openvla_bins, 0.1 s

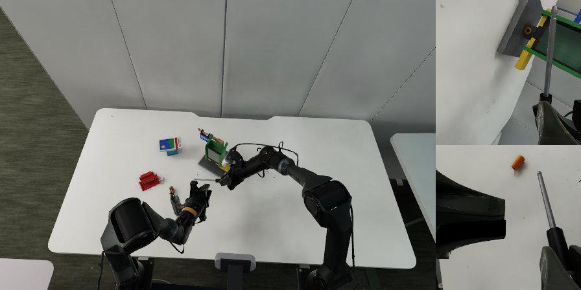R 22 137 990, -70 44 56, 35 -48 81, 14. L -42 167 963, 37 -46 81, -17 -89 -43, 22. Camera 1042, 3 -53 -85

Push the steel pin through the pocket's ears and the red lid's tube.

137 122 125 131 123 134 0 128 128 131 128 123 136 72
